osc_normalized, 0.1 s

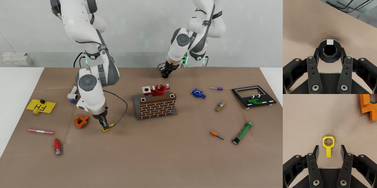R 643 -237 60, 0 -1 -100, -88 -48 1, 53. L 243 140 35, -24 -10 -97, -41 91 0, 47. Camera 1058 -40 876, -60 1 -80, 0 100 1

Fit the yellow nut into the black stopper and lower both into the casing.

[0.000, 0.000, 0.000, 0.000, 0.000, 0.000, -0.21, 0.001, -0.002, 0.000, 0.000, 0.000, 0.000, 0.84]
